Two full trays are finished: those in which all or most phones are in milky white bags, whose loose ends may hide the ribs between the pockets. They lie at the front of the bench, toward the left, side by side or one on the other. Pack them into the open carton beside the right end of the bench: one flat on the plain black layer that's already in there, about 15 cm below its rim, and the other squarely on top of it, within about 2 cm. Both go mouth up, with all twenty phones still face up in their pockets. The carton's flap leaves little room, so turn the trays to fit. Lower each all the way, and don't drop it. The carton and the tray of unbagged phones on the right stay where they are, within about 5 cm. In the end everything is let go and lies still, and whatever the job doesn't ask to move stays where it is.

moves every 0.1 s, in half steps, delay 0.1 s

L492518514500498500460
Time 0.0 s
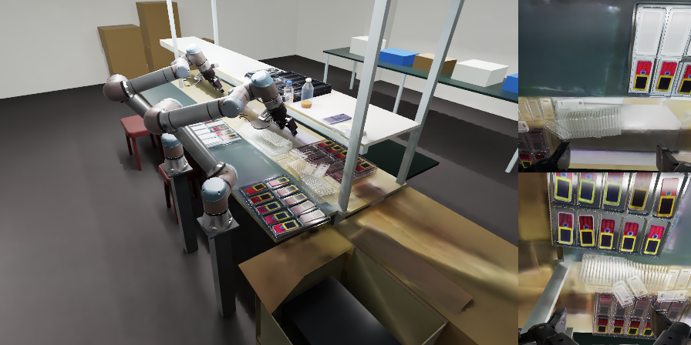C534 R531661561544587523447505584088 L436663716543587524449501586088

L485534528500496500460
L470570560493482503460
L458600583488470504490
L447624602479446505460
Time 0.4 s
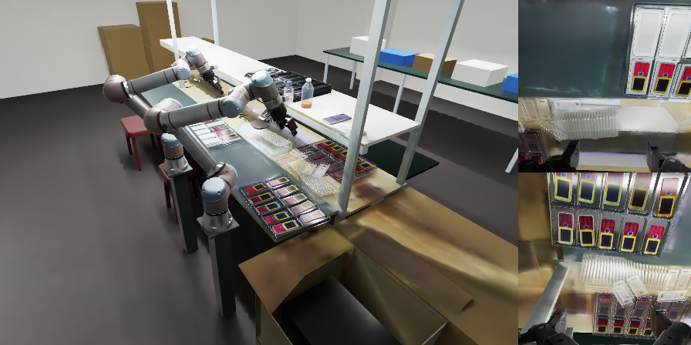C534 R531661561544587523447505584088 L433668721542587525446502584056

L439638614473428507464
L434646620469414510473
L432648623466406510473
L432650623465402512487
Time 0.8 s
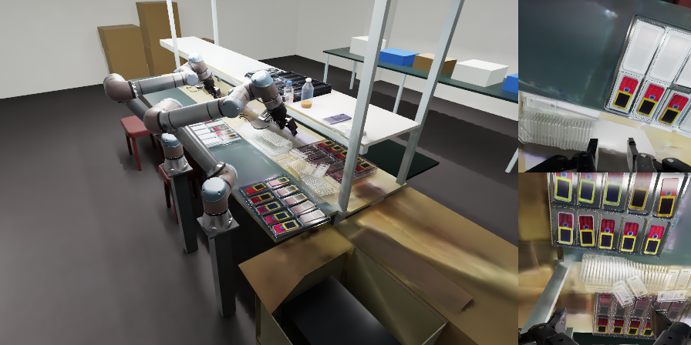C534 R531661561544587523447505584088 L426684734531591526423508564021

L430650622463398511500
L431650621463398511500
L431650621463398511500
L432652619463398511500
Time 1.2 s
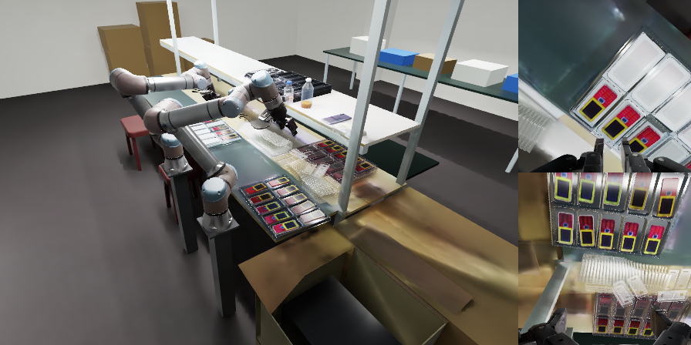C534 R531661561544587523447505584088 L418703749516596521404511525020

L434652617463398511500
L434656617463398511500
L435660616463398511500
L438670615469414510500
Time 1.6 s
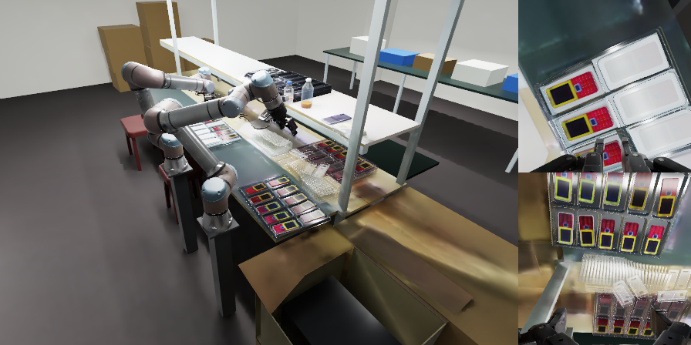C534 R531661561544587523447505584088 L411721763505599510402507481020

L439678614474428509500
L448674598484452506500
L455668581490470503500
L469638554494484501500
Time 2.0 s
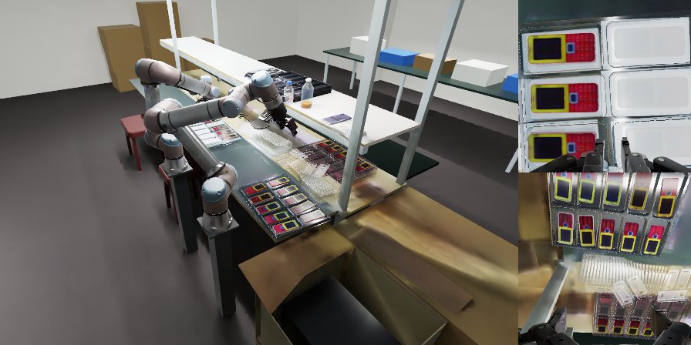C534 R531661561544587523447505584088 L404742776500600501411501455020

L481612533497492500500
L488576516
L494546508
L496526502
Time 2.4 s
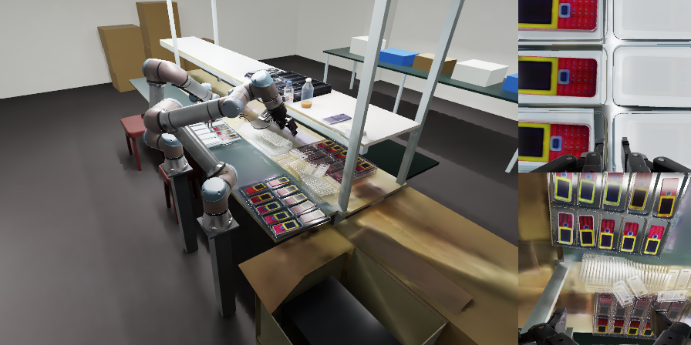C534 R531661561544587523447505584088 L402754780500600500412500452020

L497512500
L497506500
hold
hold
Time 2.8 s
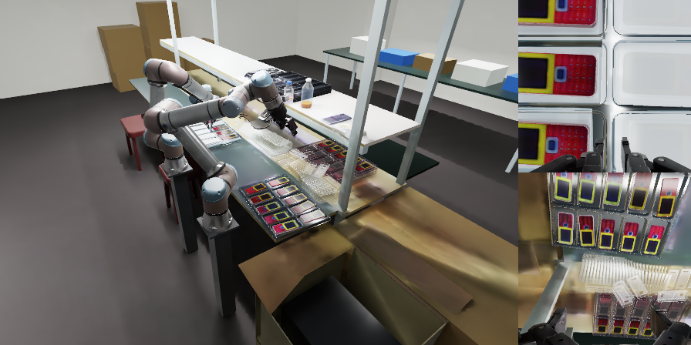C534 R531661561544587523447505584088 L401755780500600500412500452020

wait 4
L502502501
L502504501
L503506502
L503506502
L503506502
L503506502
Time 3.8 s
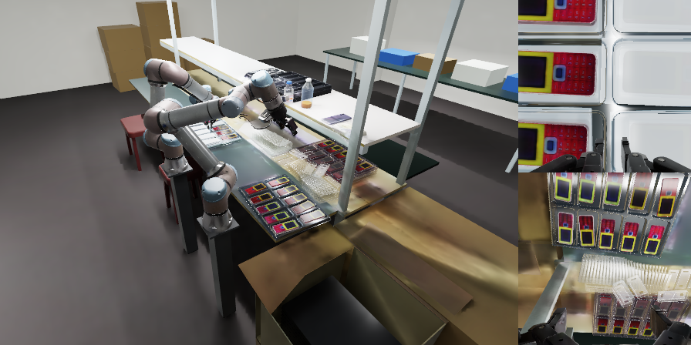C534 R531661561544587523447505584088 L401756781500600500412500452020

L503506502
L503508502
L504506501
L504508501
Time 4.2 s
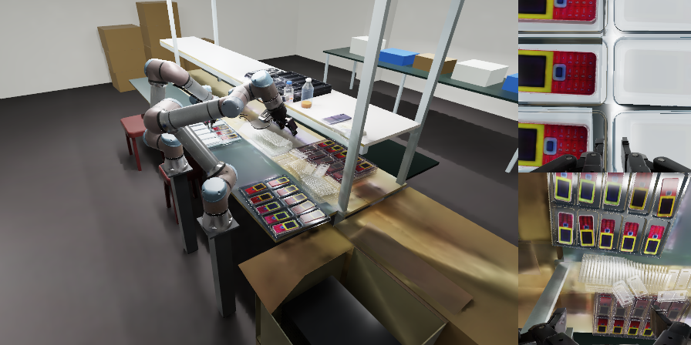C534 R531661561544587523447505584088 L401757781500600500412500452020

L504508501
L503508500
L503508500
L502508501
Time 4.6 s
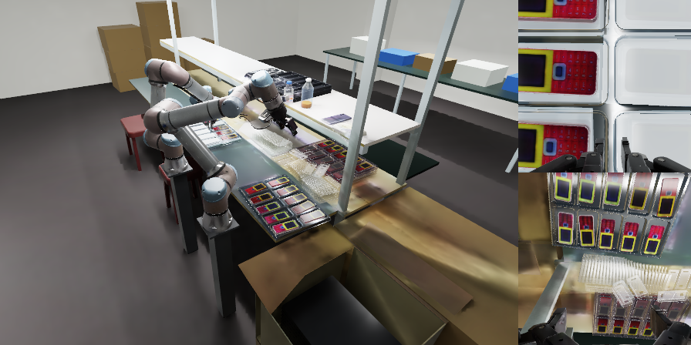C534 R531661561544587523447505584088 L402758781500600500413500452020

L502508501
L502508501
L502508501
L500508500
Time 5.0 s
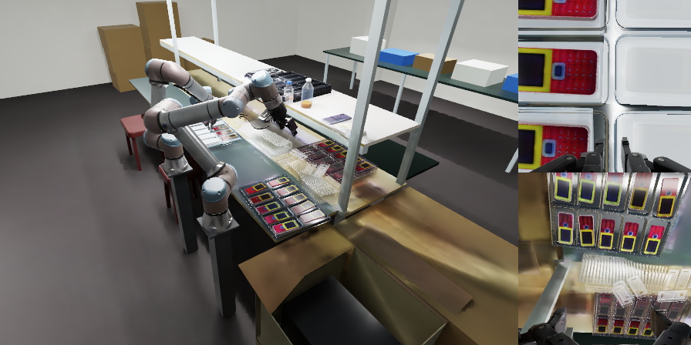C534 R531661561544587523447505584088 L402759781500600500413500452020

L500508500
L500508500
L500508500
L500508500
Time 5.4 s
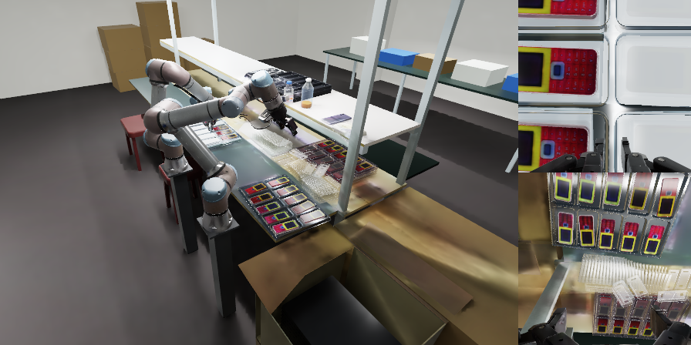C534 R531661561544587523447505584088 L402760781500600500412500452020

L500508500
L500508500
L500508500
L500508500
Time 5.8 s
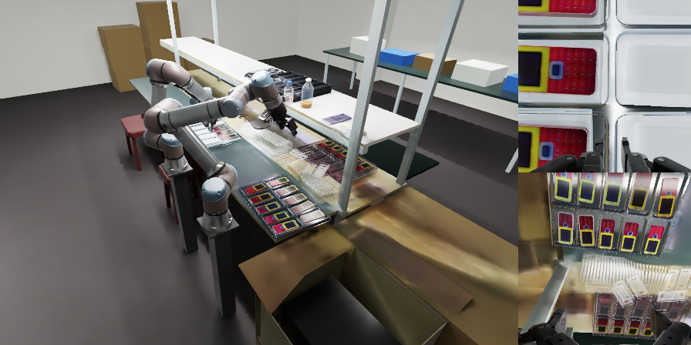C534 R531661561544587523447505584088 L402761781500600500412500452020

L500510500
L500510500
L500510500
L500508500
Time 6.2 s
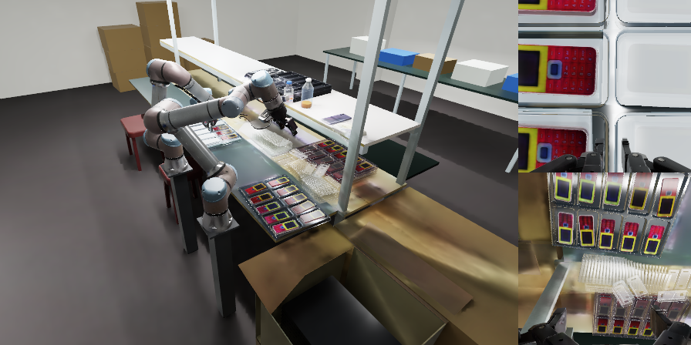C534 R531661561544587523447505584088 L402762781500600500412500452020

L500508500
L500508500
L500508500
L500500500
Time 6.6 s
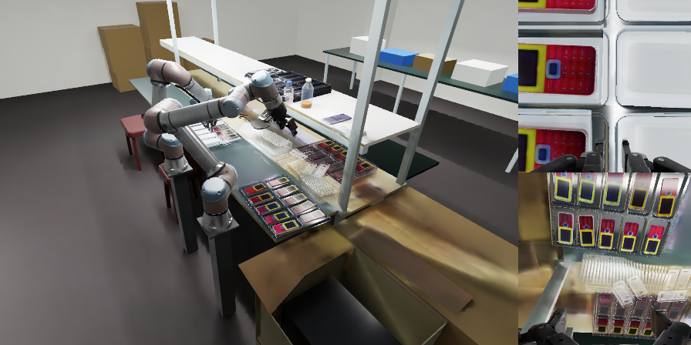C534 R531661561544587523447505584088 L402763781500600500412500452020

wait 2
L498496499
L500494497
L500492497
L500492497
L501490498
L500492500
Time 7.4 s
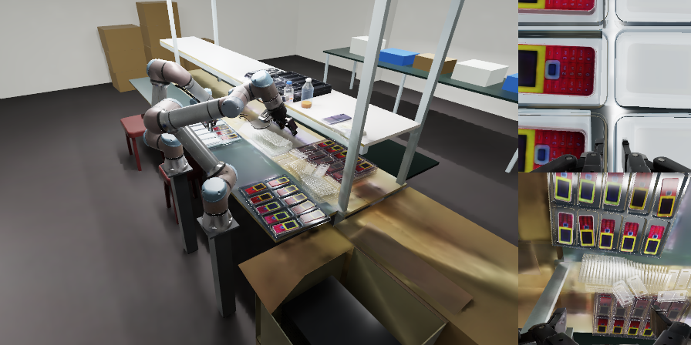C534 R531661561544587523447505584088 L401762781500600500412500452020

L502494501
L502494501
L502494501
L502494501500500500480
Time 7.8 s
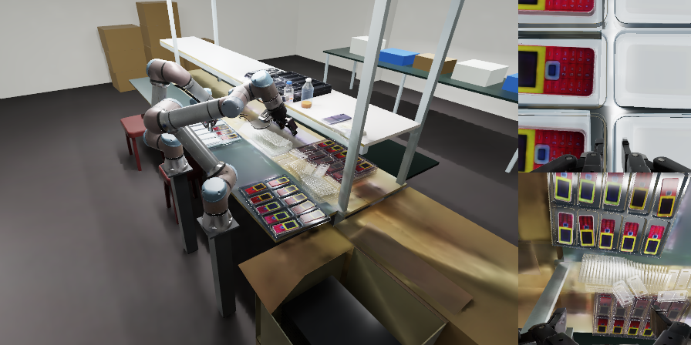C534 R531661561544587523447505584088 L401762781500600500412500452020

L502496501500500500480
L502498501500500500480
hold
L501482498500500500492
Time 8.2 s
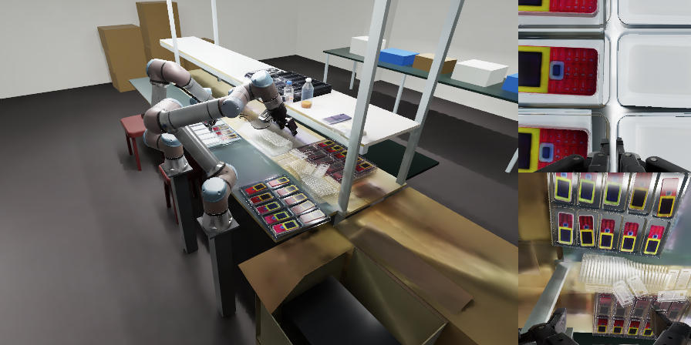C534 R531661561544587523447505584088 L401761781500600500413500452009

L501466498500500500492
L519450462500500500492
L537440428
L560450381
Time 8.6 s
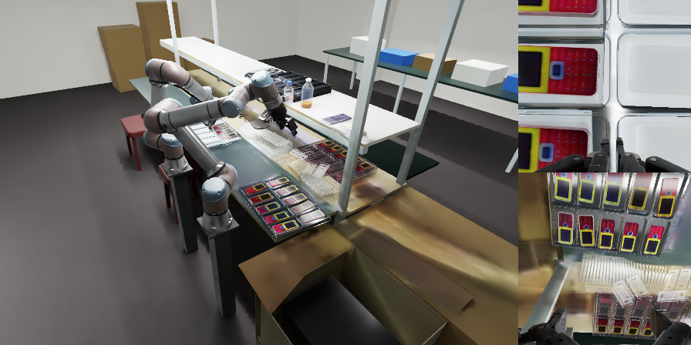C534 R531661561544587523447505584088 L403757779500600500413500452009

L578464342
L590478316
L597490302
L597496294
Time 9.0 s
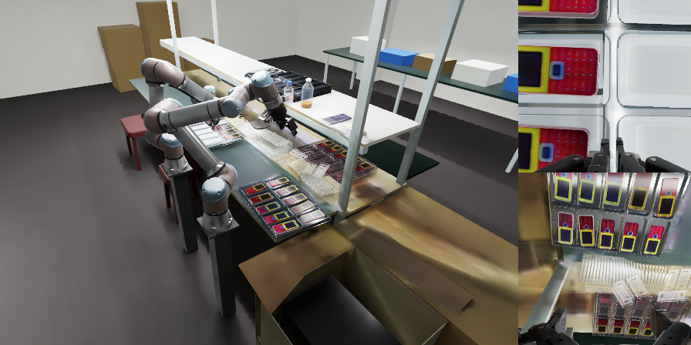C534 R531661561544587523447505584088 L413752760500600499413500452009

L600500291
L600500291
L600502291
L601502289501502498492
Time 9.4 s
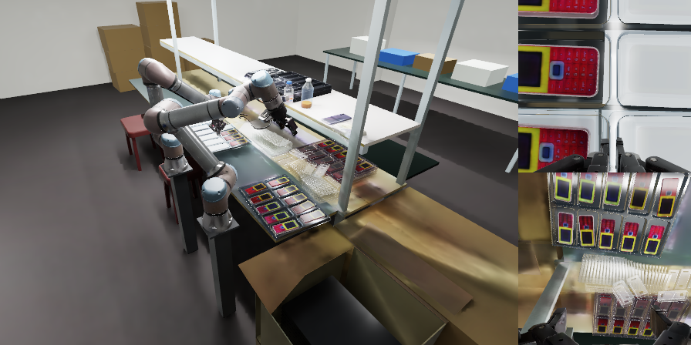C534 R531661561544587523447505584088 L425752735500600500413500452009

L601502289
L601502289
L601502289
L601502289
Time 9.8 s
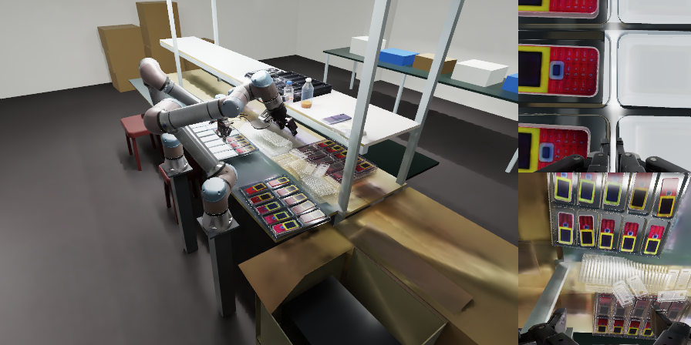C534 R531661561544587523447505584088 L438752710500600500412500452009

L601502289
L599516293
L596528296
L576558338
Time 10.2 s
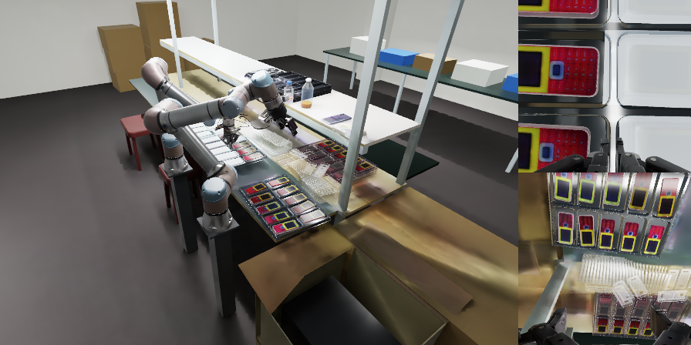C534 R531661561544587523447505584088 L450753685500600500412500452009

L557582379
L536582425
L517576458
L507552480
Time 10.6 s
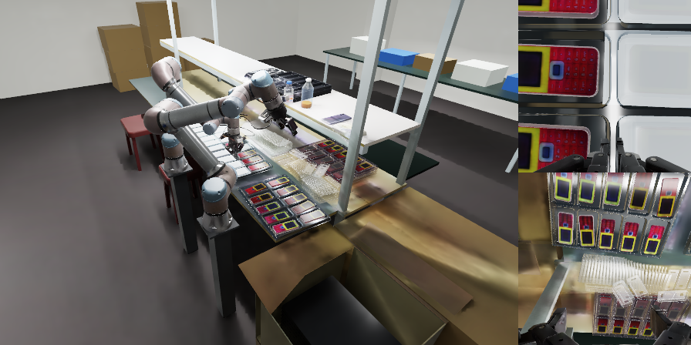C534 R531661561544587523447505584088 L457761671501600500412500452009

L501534491
L500518497
L498510499
L500506500
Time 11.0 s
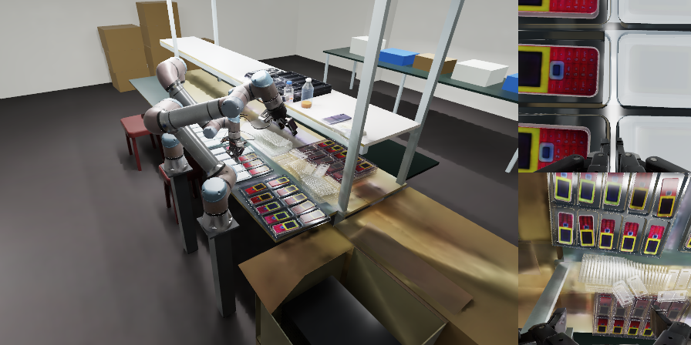C534 R531661561544587523447505584088 L457765670501600500412500452009

L500504500
hold
hold
hold
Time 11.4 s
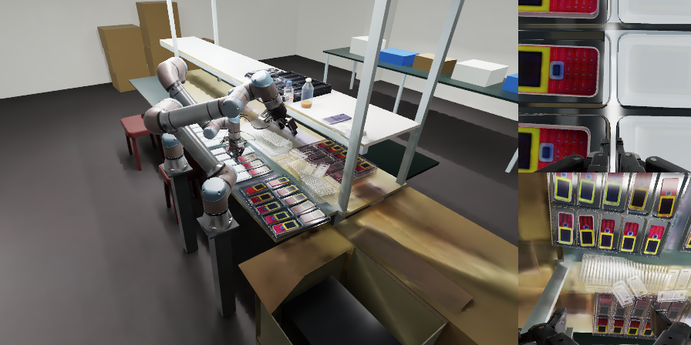C534 R531661561544587523447505584088 L457765670500600500412500452009

hold
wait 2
R488512516500500500460 L500500500500500500514
R480524532500498500460 L500500500500500500511
R456550565497492500460 L500498500500500500511
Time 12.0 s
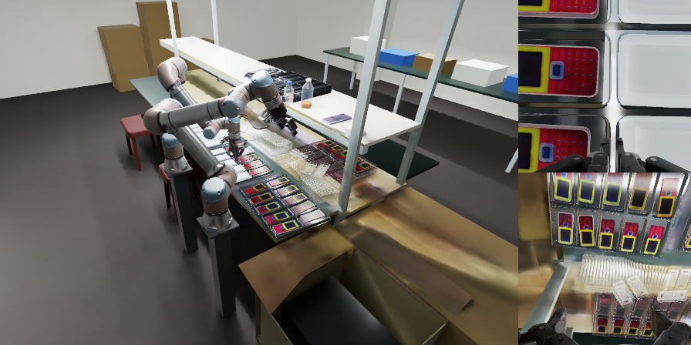C534 R530661562544587523447505584088 L457766670500600500412500452009

R438572594494486501490 L500498500500500500511
R420592620489472505460 L500480500
R407606638487462505461 L500462500
R398616646480448508473 L489432522
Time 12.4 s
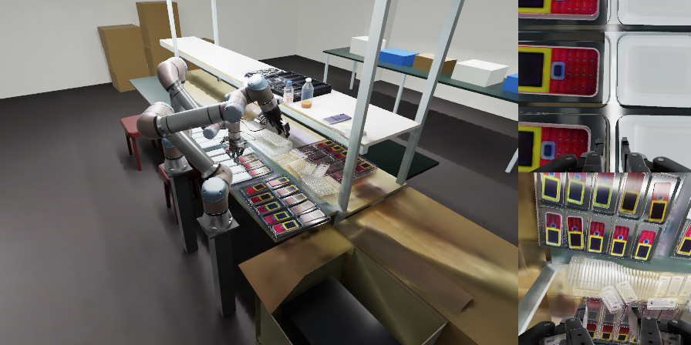C534 R523670574542588524440507580048 L457764670500600500412500452020

R394620653477438508473 L479406544
R391624656474432509483 L455408591
R390624658473426510500 L435418633
R389626656471426509500 L419442666
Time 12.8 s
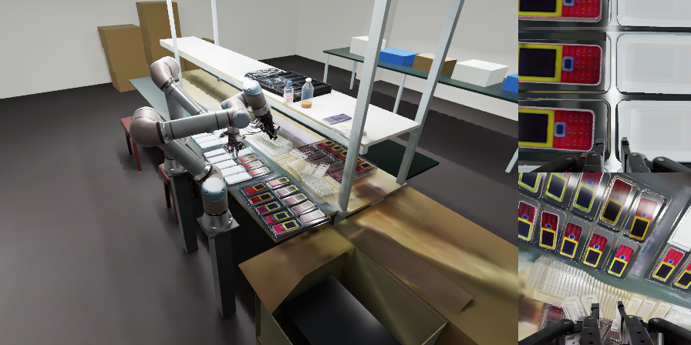C534 R510685592532591525421511561020 L454754676500600500412500452020

R387626658471424509500 L407460686
R387626658471422509500 L401478697
R387626658471422509500 L398488702
R387626658471422509500 L397494704
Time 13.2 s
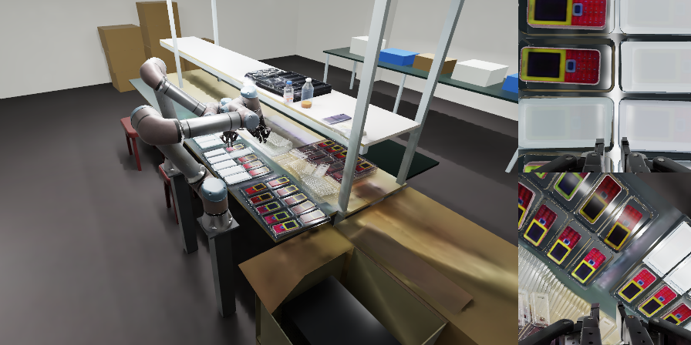C534 R497699611520595522406513532020 L444750699500600500412500452020

R389626656471424509500 L395496705
R389624656471424509500 L394500704
R389624656471424509500 L394500704499498502500
R390626655471424509500 L395500705
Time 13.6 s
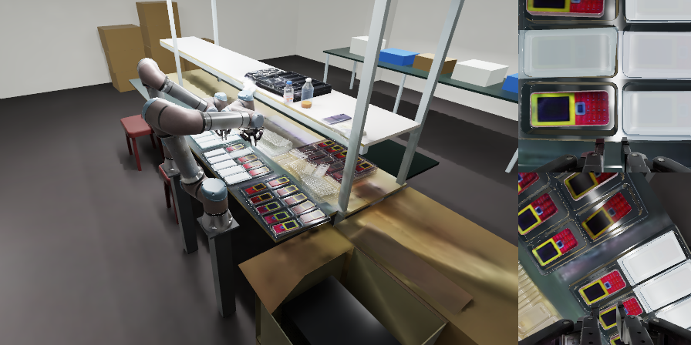C534 R484715630510598516401510499020 L431749724500600500412500452020

R393630654471424509500 L394502707
R394634653474430509500 L394504707
R396638649477436508500 L393506706
R400646645483450507500 L393514706
